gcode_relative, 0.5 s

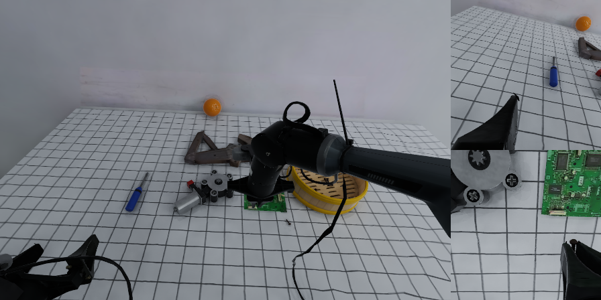R 310 -61 79, 11 -3 -99, 1 -100 3, 6. L 173 307 123, 94 4 -35, 11 -98 18, 100. Camera 23 30 512, 74 -2 -68, 1 -100 4

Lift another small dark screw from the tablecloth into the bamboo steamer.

T1 G91 G1 X32.0 Y-105.3 Z3.7 A0.9 B2.6 C-21.2 S0.0
